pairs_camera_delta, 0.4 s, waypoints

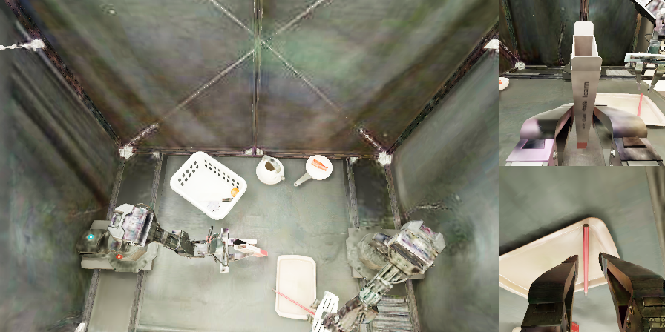R 217 515 1066, -23 31 92, -47 79 -38, 21. L 5 303 1083, 100 1 5, 1 90 -44, 16. Camera 1234, 0 -44 -90

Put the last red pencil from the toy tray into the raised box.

R: position x=+6 y=+10 z=+30 rotation rx=+0.3 ry=+0.5 rz=+0.1 grip=-1 | L: position x=+0 y=+0 z=+0 grip=-15
